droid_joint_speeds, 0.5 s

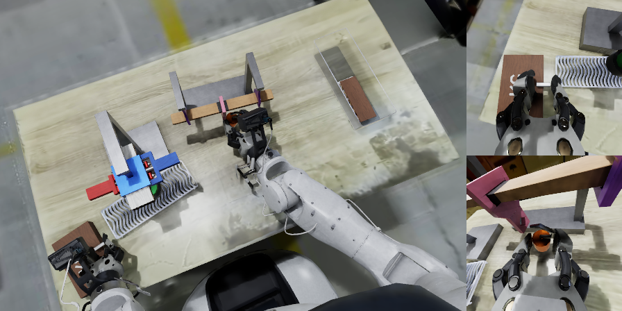R joints 100 71 -119 -84 -53 16 -5, 527 -149 50, 96 15 -22, 9 -96 -25, 41. L joints -75 55 115 -120 61 46 -25, 362 272 59, 79 15 -60, 20 -98 1, 31. Camera 219 -15 908, 24 -11 -96, -40 -91 0

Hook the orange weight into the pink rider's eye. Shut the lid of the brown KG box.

[0.01, 0.02, -0.01, 0.01, -0.01, 0.01, 0.01, 1.00, -0.01, 0.01, 0.00, -0.01, 0.04, 0.01, -0.05, 0.58]
